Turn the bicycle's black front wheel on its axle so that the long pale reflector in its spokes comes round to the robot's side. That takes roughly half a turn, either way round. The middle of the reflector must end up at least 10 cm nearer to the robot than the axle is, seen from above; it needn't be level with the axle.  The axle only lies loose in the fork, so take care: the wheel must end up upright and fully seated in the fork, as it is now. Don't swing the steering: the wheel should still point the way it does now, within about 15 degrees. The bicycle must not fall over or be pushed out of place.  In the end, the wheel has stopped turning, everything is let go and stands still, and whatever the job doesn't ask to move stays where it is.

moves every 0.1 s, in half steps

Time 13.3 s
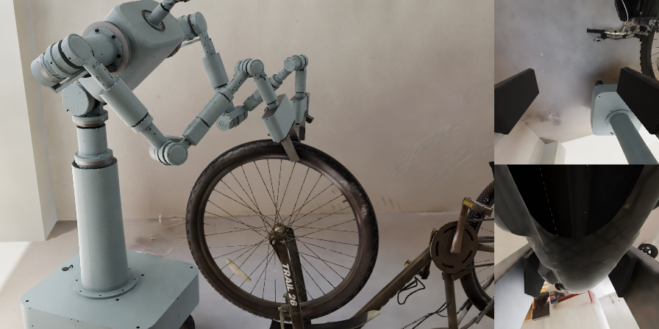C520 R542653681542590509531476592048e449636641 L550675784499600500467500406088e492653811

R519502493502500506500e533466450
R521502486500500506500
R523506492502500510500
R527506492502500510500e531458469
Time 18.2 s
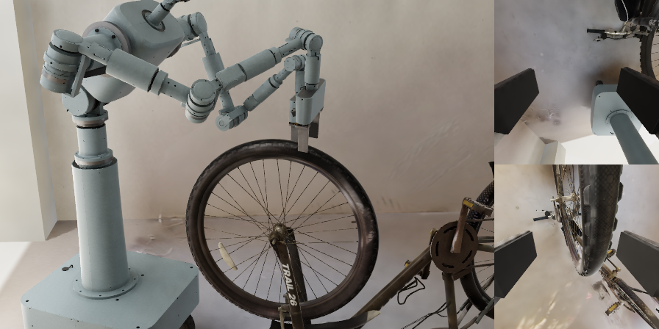C520 R546636666498598520541483590088e472588618 L550675784499600500467500406088e492653811

R438428452506502521500
R434434452506500523500
R432436452508500523500
R443450459507502519500
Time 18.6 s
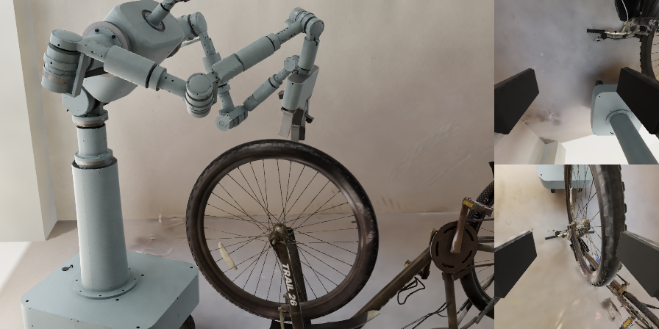C520 R531623656481595525544486589088e471583611 L550675784499600500467500406088e492653811

R456462467504502516500
R479482482501500508500
R496496495
hold
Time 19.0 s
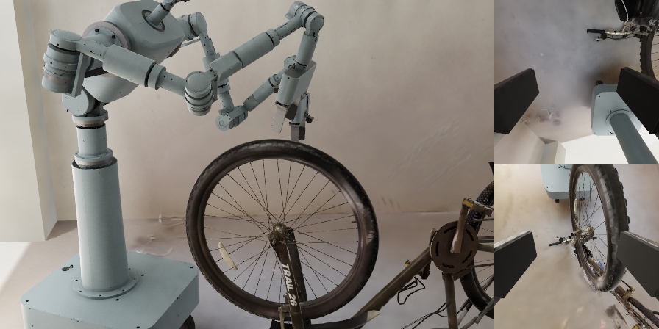C520 R527619652477594526545487588088e470581608 L550675784499600500467500406088e492653811

hold
hold
hold
hold
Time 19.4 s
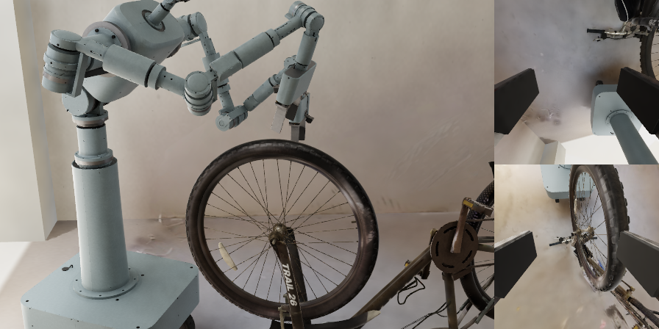C520 R527619652477594526545487588088e470581608 L550675784499600500467500406088e492653811

hold
hold
hold
hold
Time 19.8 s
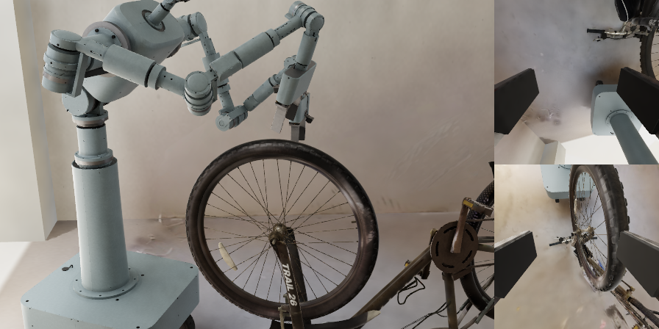C520 R527619652477594526545487588088e470581608 L550675784499600500467500406088e492653811

hold
hold
hold
hold
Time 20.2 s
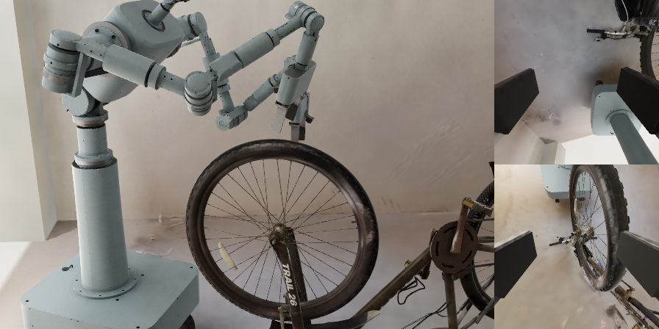C520 R527619652477594526545487588088e470581608 L550675784499600500467500406088e492653811

done
